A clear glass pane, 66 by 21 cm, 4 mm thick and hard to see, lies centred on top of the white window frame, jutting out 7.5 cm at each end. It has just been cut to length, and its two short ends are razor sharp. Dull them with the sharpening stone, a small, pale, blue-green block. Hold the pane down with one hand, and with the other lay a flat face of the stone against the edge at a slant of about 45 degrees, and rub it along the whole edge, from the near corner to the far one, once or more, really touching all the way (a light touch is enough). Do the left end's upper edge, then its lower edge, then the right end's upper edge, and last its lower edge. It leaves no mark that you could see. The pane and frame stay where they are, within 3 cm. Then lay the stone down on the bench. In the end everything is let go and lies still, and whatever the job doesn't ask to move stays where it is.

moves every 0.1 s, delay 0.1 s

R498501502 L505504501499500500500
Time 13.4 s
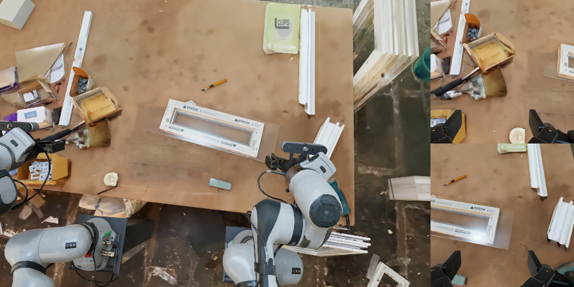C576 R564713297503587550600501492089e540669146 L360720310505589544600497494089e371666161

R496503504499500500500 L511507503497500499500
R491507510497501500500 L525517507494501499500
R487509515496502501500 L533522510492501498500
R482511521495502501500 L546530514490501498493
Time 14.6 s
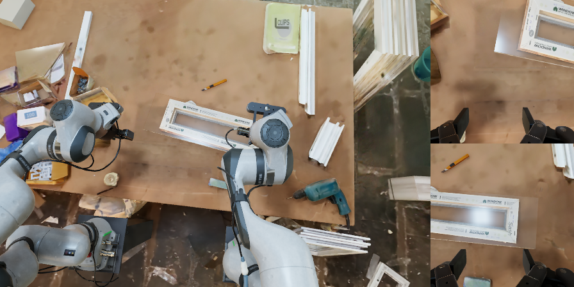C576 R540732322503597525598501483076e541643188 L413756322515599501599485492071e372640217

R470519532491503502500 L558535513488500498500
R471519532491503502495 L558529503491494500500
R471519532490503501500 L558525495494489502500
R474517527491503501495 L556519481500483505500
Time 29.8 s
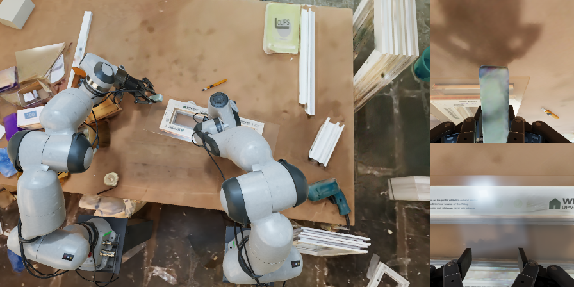C576 R507804347500600500597500474065e535660263 L432793384569571484525498597035e384683292

R500503499 L504501513499500498490
R500503499 L504502513
R500503499 L503501513499500498490
R500503499 L503502513
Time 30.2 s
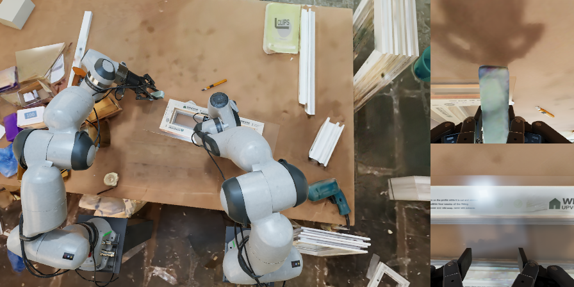C576 R507804347500600500597500474065e535660263 L434793388570569483525498597035e384688295

R500503499 L504501513499500498490
R500503499 L504501512
R500503499 L503501512500499498490
R500503499 L503502513500499498490
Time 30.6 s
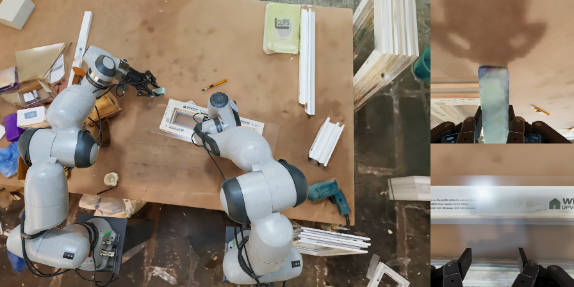C576 R507804347500600500597500474065e535660263 L435793393571568483525498597035e383694298

R500503499 L503502512
R500503499 L503501513499500498490
R500503499 L503500513
R500503499 L501494512
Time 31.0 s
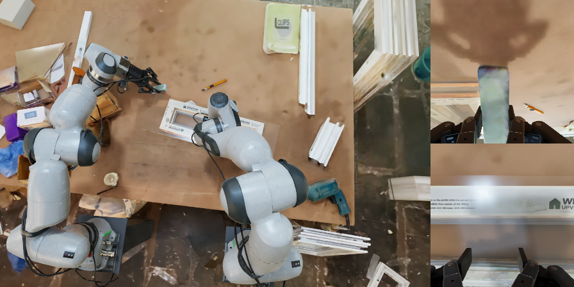C576 R507804347500600500597500474065e535660263 L437793398573566483525498597035e382699299

R500503499 L500489510
R500503499 L499488506
R500503499 L498492504
R500503499 L498498502
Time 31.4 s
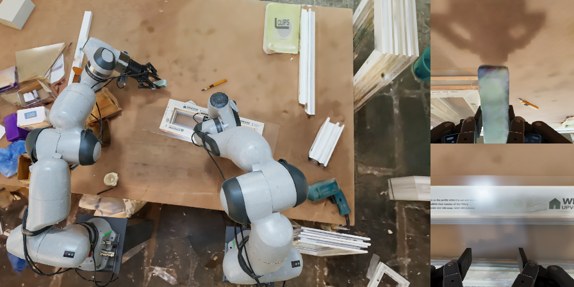C576 R507804347500600500597500474065e535660263 L437789401573566483525498597035e381702300

R500503499
R500503499
R500503499 L499502501
R500503499
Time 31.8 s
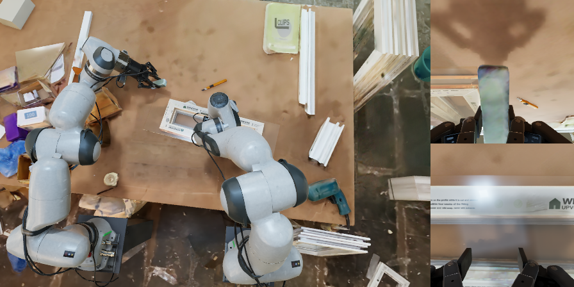C576 R507804347500600500597500474065e535660263 L437788401573566483525498597035e381702301

R500503499
R500503499
R500503499
R500503499
R500503499
R500503499
R500503499 L498500498501504500490
R500503499 L497500496503507502490
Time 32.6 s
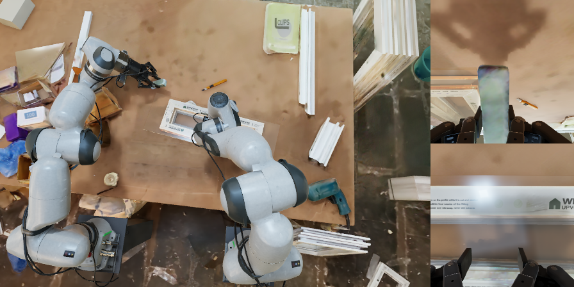C576 R507804347500600500597500474065e535660263 L436789401573566482526498597035e380703301

R500503499 L492499492508514505490
R500503499 L489499488512521507490
R500503499 L487498484513526509490
R500503499 L484499484515529510490
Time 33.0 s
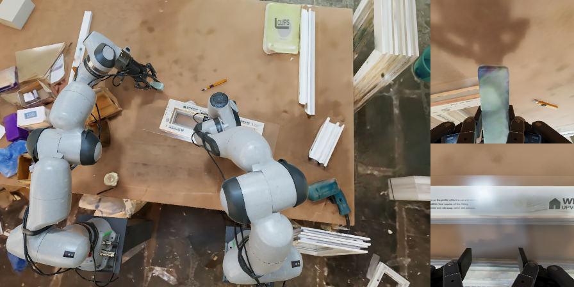C576 R507804347500600500597500474065e535660263 L433789397562574475550488586035e382702300

R500504499 L483499483516530511490
R500504499 L484498482517530511490
R501504499 L484499482517529511490
R501504499 L483501481517529511490
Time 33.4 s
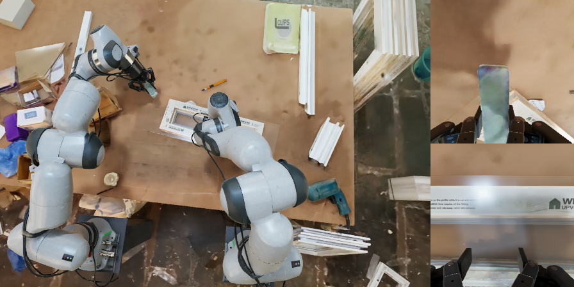C576 R507804347500600500597500474065e535660263 L426788391537589472584481551035e388693296

R501504498 L483500481516530510490
R501504498 L483499481517529510490
R501504498 L482499481516529510490
R501504498 L481500480515530511490
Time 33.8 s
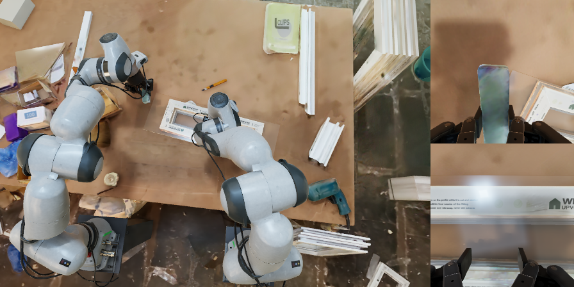C576 R507804347500600500597500474066e535660263 L420787384512598484599488504035e395677286

R501504498 L481501479508530511490
R501504498 L481502479504530512490
R502504498 L480504479497531513490
R502504497 L482504478494531514490
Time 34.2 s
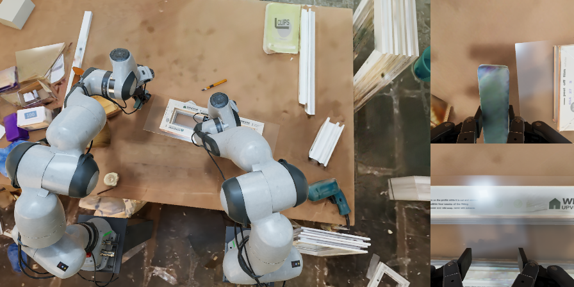C576 R507804347500600500597500474066e535660263 L412788376490599493590506458035e398667276

R502504497 L482504477490530515490
R502504497 L482504479491530516490
R502504497 L481505478490530516490
R502504497 L482506478491531515490
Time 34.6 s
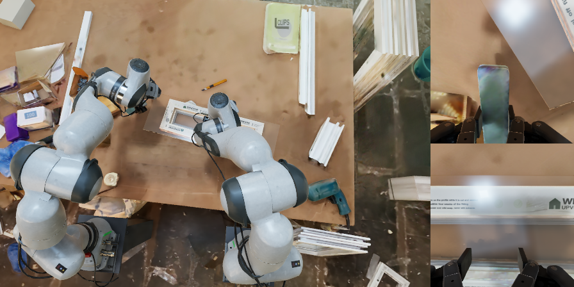C576 R507804347500600501597500474066e535660263 L405790367464593490559514420035e401667274

R502504497 L481505478490531515490
R502504496 L481503478491531515490
R503504496 L482503478491530515490
R503504496 L483504478491530514490
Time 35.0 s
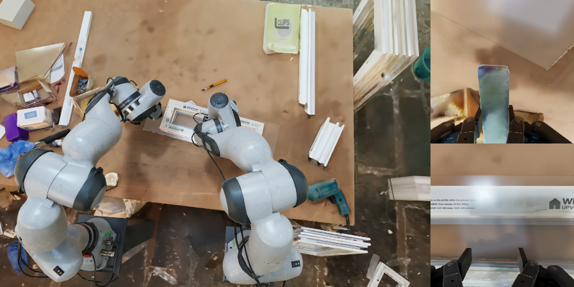C576 R507804347500600501597500474066e535660263 L398793359441581499513509401035e405665269

R503504496 L488505481492525512490
R503504496 L493506484494520509490
R503504496 L502506489497512506490
R503504496 L508507491499506503490
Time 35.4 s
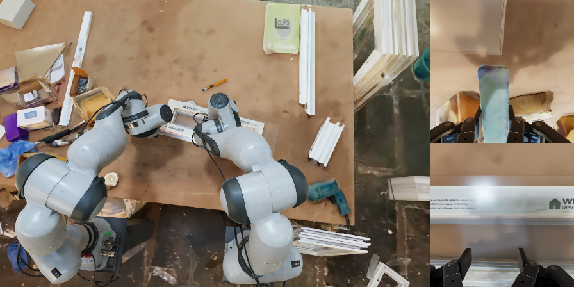C576 R507804347500600501597500474066e535660263 L395795352431571513479498402035e407663265

R503504496 L512506494e503503502
R503504496 L511507495e502504504
R503504496 L506505497
R503504496 L503503498
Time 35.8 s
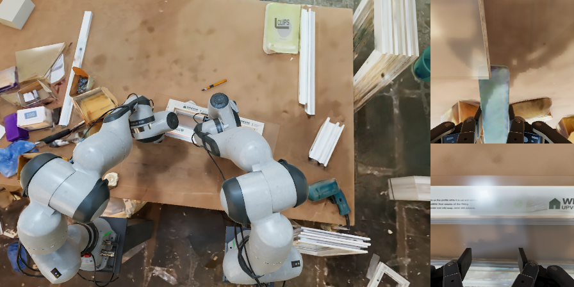C576 R507804347500600501597500474066e535660263 L400798349430570516475497403035e409664265

R503504496 L501501498
R503504496
R503504496
R503504496 L499500498
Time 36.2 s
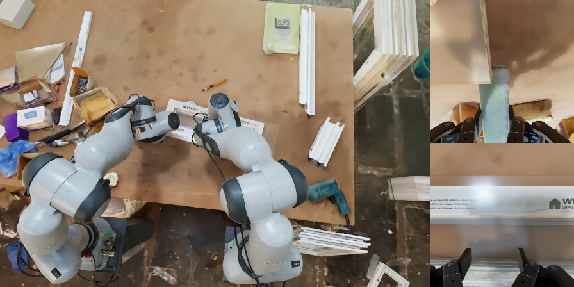C576 R507804347500600501597500474066e535660263 L401799349430570516475497403035e409665265

R503504496 L499500498
R503504496
R503504496
R503504496
R503504496
R503504496
R503504496 L501500500
R503504496 L501499500499500499490
R503504496 L503497499
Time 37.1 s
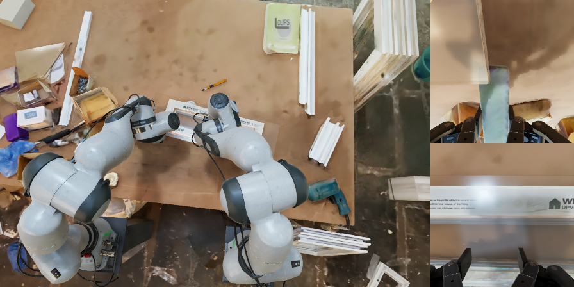C576 R507804347500600501597500474066e535660263 L401799349430570515475496403035e409665265

R503504496 L504496500499500498490
R503504496 L505496499
R503504496 L505497498
R503504496 L504498499499500499490
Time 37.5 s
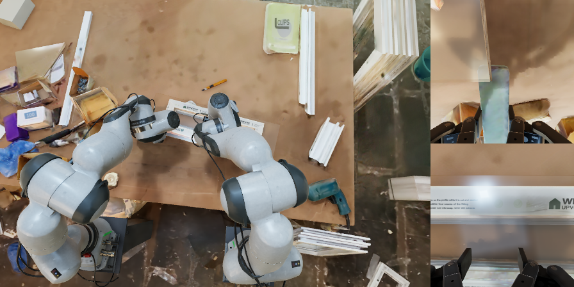C576 R507804347500600501597500474066e535660263 L402797349432571515475496403035e409664264

R503504496 L505497500
R503504496 L506497504499500498490
R503504496 L506498507500500497490
R503504496 L507499512500500497490
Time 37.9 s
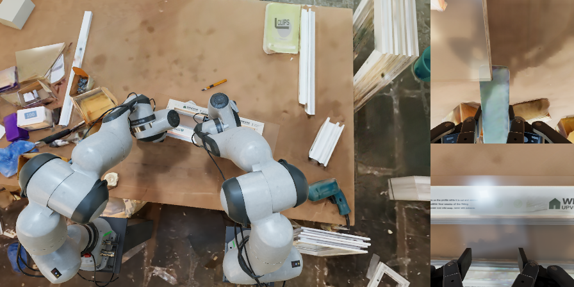C576 R507804347500600501597500474066e535660263 L403797349432572514475495403035e408664265

R503504496 L506500513499500497490
R503505496 L505501513
R503504496 L505501512499500498490
R503504496 L505501511499500497490
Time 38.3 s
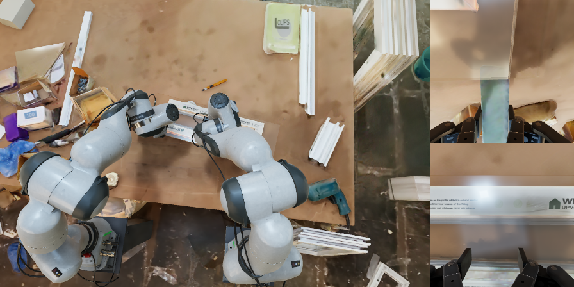C576 R507804347500600501597500474066e535660263 L405797354435575513475495403035e408665266

R503504496 L504501511499500497490
R503504496 L505500513500500497490
R503504496 L505501513
R503504496 L505502512499500498490
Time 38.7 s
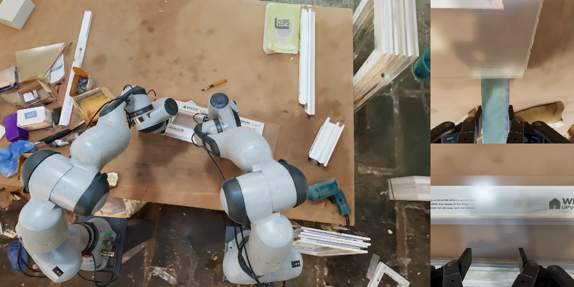C576 R507804347500600501597500474066e535660263 L406796359438577513475496403035e407666268

R503504496 L505502512499500497490
R503505496 L504501512499499497490
R503504496 L504500512499500497490
R503504496 L505501512
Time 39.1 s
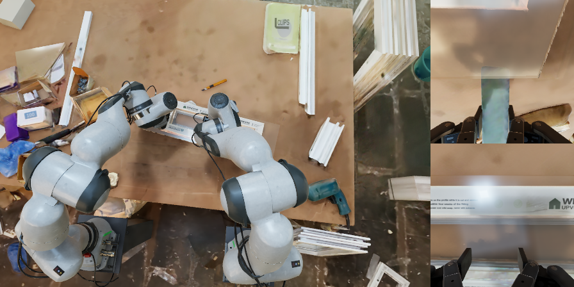C576 R507804347500600501597500474066e535660263 L407797363440579512475496403035e407668271

R503504496 L505501512500500498490
R503504496 L505501512500500497490
R503504496 L505501512499500497490
R503504496 L505501513499500497490
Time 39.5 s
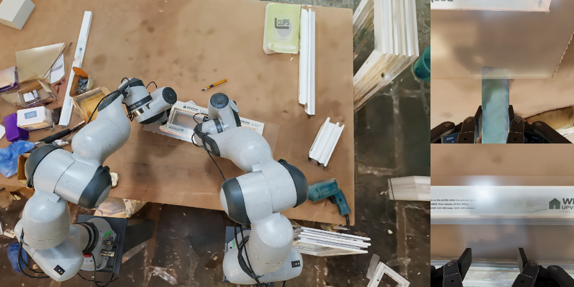C576 R507804347500600501597500474066e535660263 L409797368443581511475496403035e407670273

R503504496 L505501513
R503504496 L505501511499500498490
R503504496 L504501511499499497490
R503504496 L504501513499499497490
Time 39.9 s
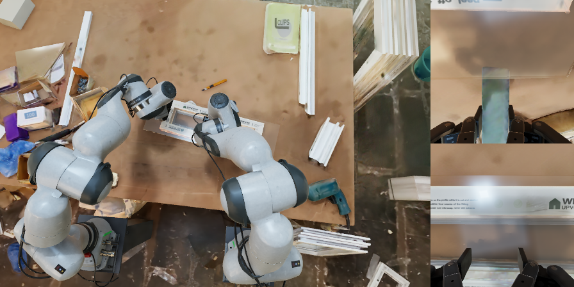C576 R507804347500600501597500474066e535660263 L410797372445583510475496403035e406672275

R503504496 L505501514499500497490
R503504496 L505501511
R503504496 L505501511499500498490
R503504496 L505500512499500498490
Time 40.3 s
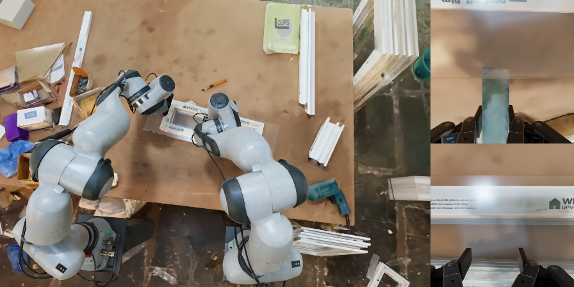C576 R507804347500600501597500474066e535660263 L411797377448585510475496403035e406675278

R503504496 L505501513499500497490
R503504496 L504501512499500497490
R503504496 L504501512
R503504496 L504501512500500498490
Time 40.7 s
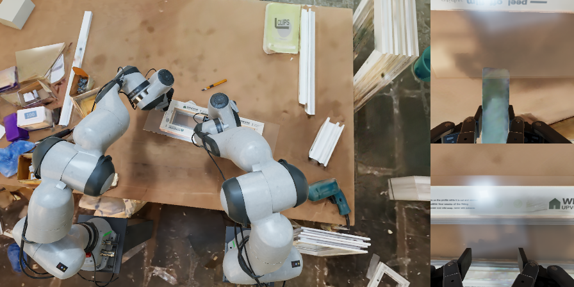C576 R507804347500600501597500474066e535660263 L413797382451587509475495403035e405677281

R503504496 L505501512499499497490
R503504496 L504501511499499497490
R503504496 L504500513499500497490
R503504496 L505501512
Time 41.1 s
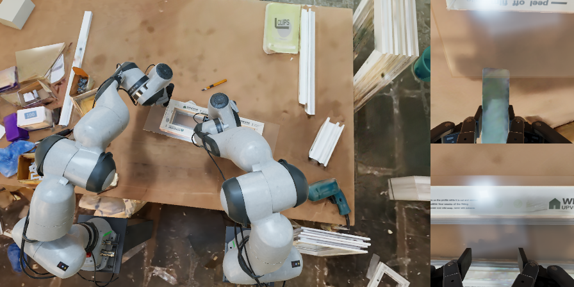C576 R507804347500600501597500474066e535660263 L414797386454588508475496403035e404681283

R503504496 L505501511499500497490
R503504496 L505500513499500497490
R503504496 L504500513499499497490
R503504496 L505500513500499497490
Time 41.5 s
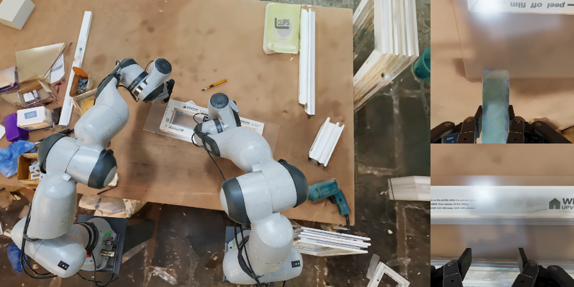C576 R507804347500600501597500474066e535660263 L416797391457590507475496403035e404684286

R503504496 L505501511
R503504496 L505501512499500497490
R503504496 L504501512499500497490
R503504496 L504501513499500497490
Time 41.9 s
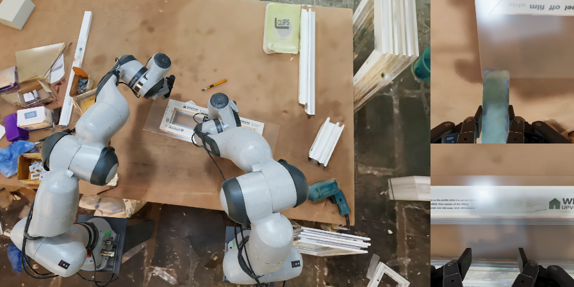C576 R507804347500600501597500474066e535660263 L417797396460591506475496403035e403688288

R503504496 L504500512
R503504496 L505500512499500498490
R503504496 L505501513499500497490
R503504496 L503500513499499496490
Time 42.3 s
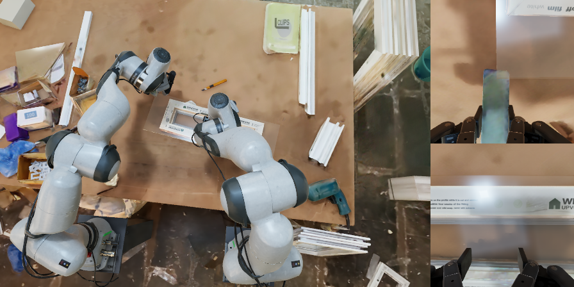C576 R507804347500600501597500474066e535660263 L419797400462592506475496403035e402693291

R503504496 L502498512
R503504496 L498495512
R503504496 L495492512
R503504496 L493492510
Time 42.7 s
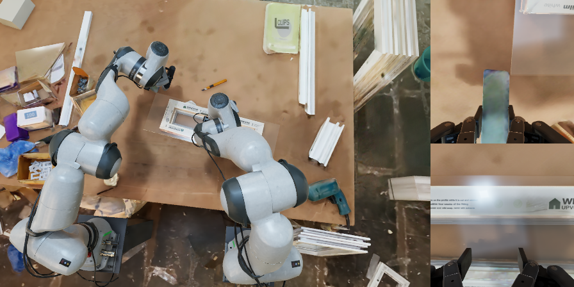C576 R507804347500600501597500474066e535660263 L419796405464593505475496403035e401699293

R503504496 L494494507
R503504496 L499498503
R503504496
R503504496
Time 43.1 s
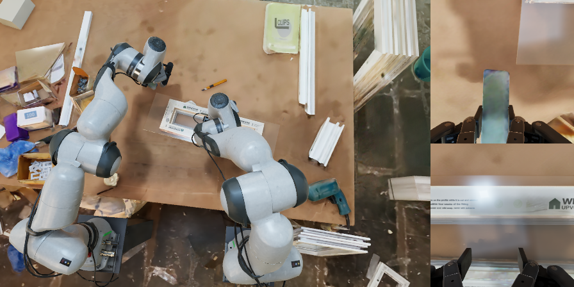C576 R507804347500600501597500474066e535660263 L417794407465593505475496403035e400700294

R503504496
R503504496
R503504496
R503504496
R503504496
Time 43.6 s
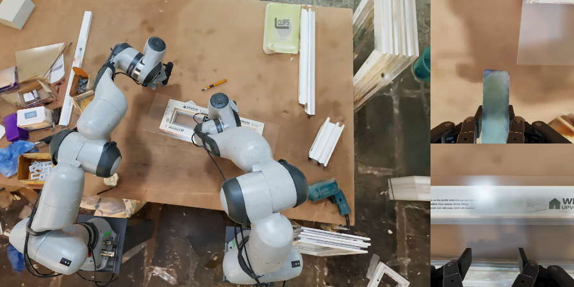C576 R507804347500600501597500474066e535660262 L417794407465593505475496403035e400700295

R503504496
R503502496 L502496497499500497490
R503499496 L505492495499500494490
R503491496 L513486486498500490490
R502484497 L521485478498500488490
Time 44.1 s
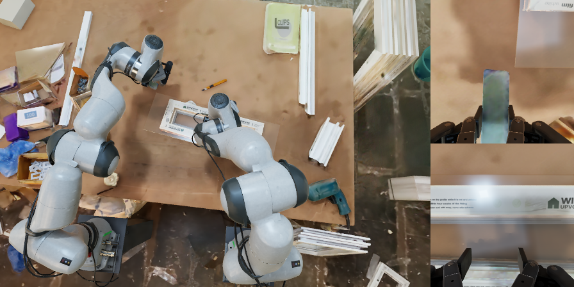C576 R508804347500600500596500474066e535660262 L419791406471596503475496403035e399697294

R502475497499501501500 L534489465498500488490
R504472495 L540493458498501489490
R514474492499502501500 L546499452498500491490
R521477489500503500500 L547500452499499493490
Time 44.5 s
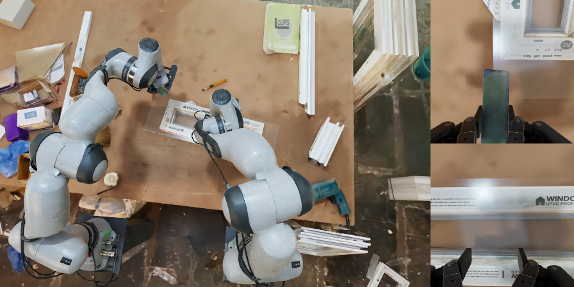C576 R510794346500600500596500472066e536655256 L434787392487599500474496404035e397682287

R531483484500505500500 L547501452499500493490
R538486482499506501500 L547500451499500492490
R544488480499507501500 L545500452499499492490
R546489479500507501500 L545500452499499493490
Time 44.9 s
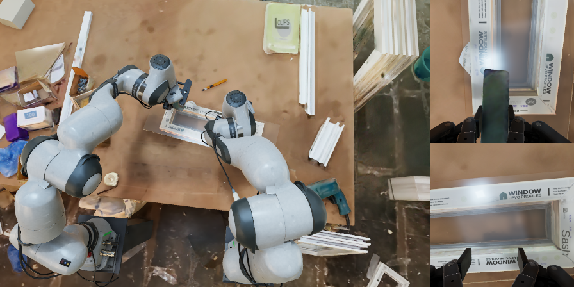C576 R524787340500600499593500464066e540649247 L455787372498600497474497404035e399672279

R545490478500507500500 L547501452499500493490
R546490478500508500500 L547500452499500492490
R546489480500508501500 L545500453499499492490
R546489479500507501500 L545500453499499493490
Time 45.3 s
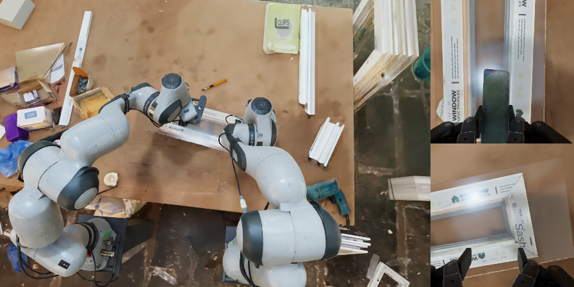C576 R544783332500600499588500453066e544645238 L476787352509599495473498404035e402666273

R546489478500507501500 L546500453499499493490
R545490478499507500500 L547500453499499493490
R545490479499507500500 L545500454499500493490
R545489480500507500500 L545500454499500493490
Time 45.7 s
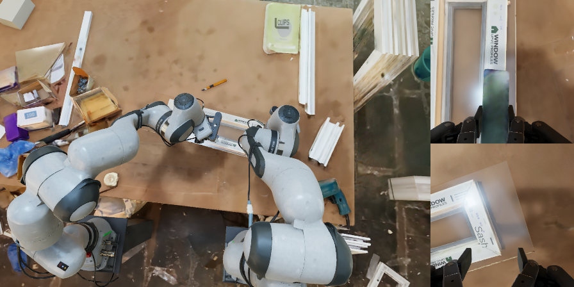C576 R564779324500600499582500443066e547642230 L496787332519598493473499404035e405664267

R543490480500507500500 L546500454499499493490
R540491480500506501500 L546501454499499493490
R530493486500504501500 L546501454499499493490
R523494489500503500500 L546501455498499493490
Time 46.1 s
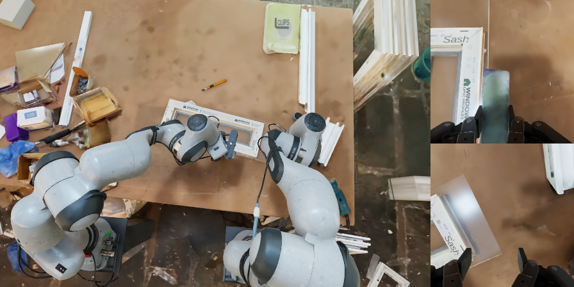C576 R582775316499600499576500435066e549641225 L517787312529595491473500404035e410665263

R510497494 L542505459499499494490
R505498496499501500500 L539508463499500494490
R501499498 L528519475499500496490e515517504
R501499499 L518527484499499497490
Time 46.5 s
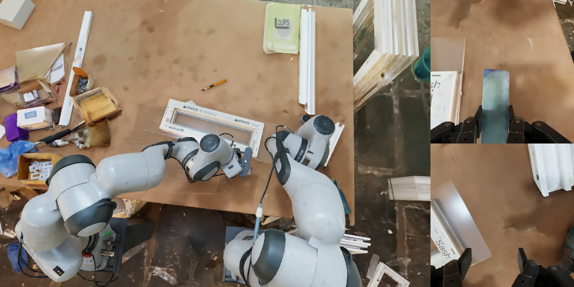C576 R587774314499600499574500433066e550641223 L534789294537592489473500404035e417669262

L507536497
L503538498
L501531500
L501524502
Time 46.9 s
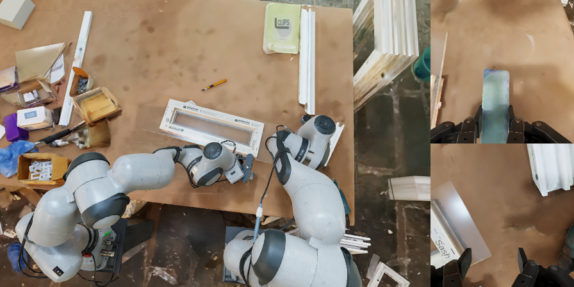C576 R587774314499600499574500433066e550641223 L537804291539591489474499404035e422677265

L500514501
L500510500
L500505500
L500503500
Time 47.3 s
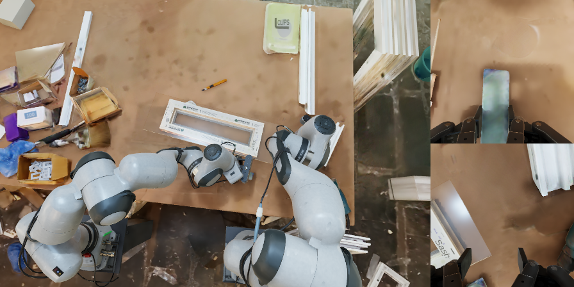C576 R587774314499600499574500433066e550641223 L537810292539591489474499404035e424681266

hold
hold
hold
hold
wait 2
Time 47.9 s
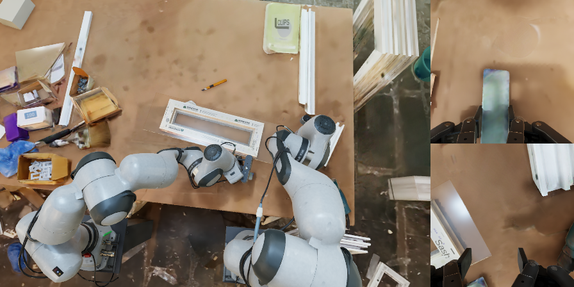C576 R587774314499600499574500433066e550641223 L537810292539591489474500404035e425682266

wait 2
L500500500500500500529
L500500500500500500529
L500498500500500500529
L499497499500500500521
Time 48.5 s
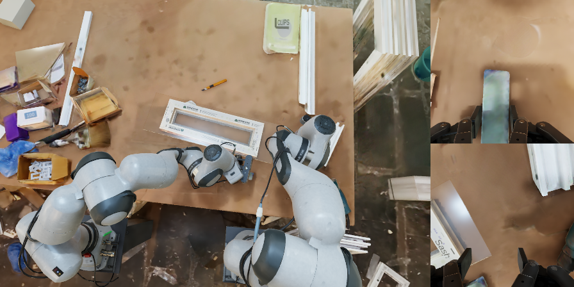C576 R587774314499600499574500433066e550641223 L537810292540591489474500403047e425681266

L499488499500500500512
L499480499
L497471502499498501500
L494467505499496502500
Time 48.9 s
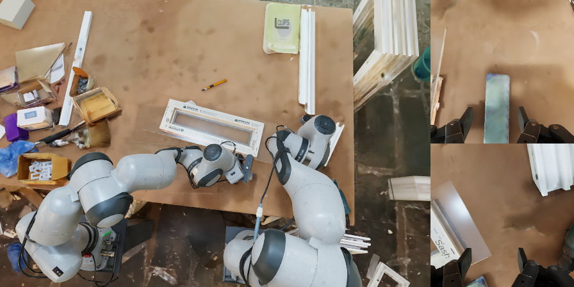C576 R587774314499600499574500433066e550641223 L538804292540591490475501403064e423678265

L486472516498489504500
L480479523497482505500
L471490535496475507500
R499500499 L467497541495469509500
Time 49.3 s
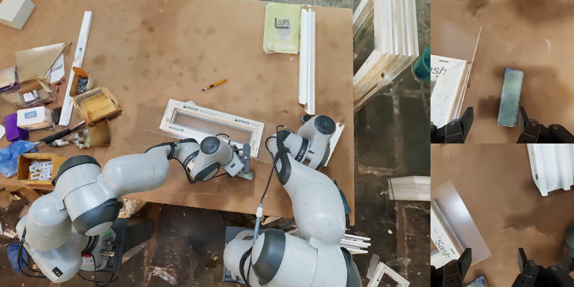C576 R587774314499600499574500433066e550641223 L531793301536593495496496400064e419670261

R493501497501504499500 L463500547494466510500
R487502495501507498500 L464501547495465510500
R478504492502512496500 L464501548495465510500
R473506490502515495500 L464502548494465511500
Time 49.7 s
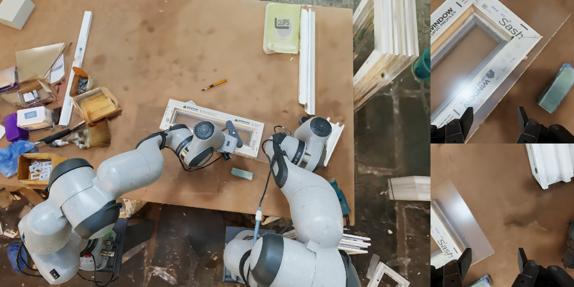C576 R583775312500600499569499427066e548641221 L515793321523597503548491413064e419669259

R463508486502519493500 L465502549494465510500
R457508483502524492500 L465503550494465510500
R452508483502526491500 L470506542495470509500
R451509482503526492500 L476509535495475508500
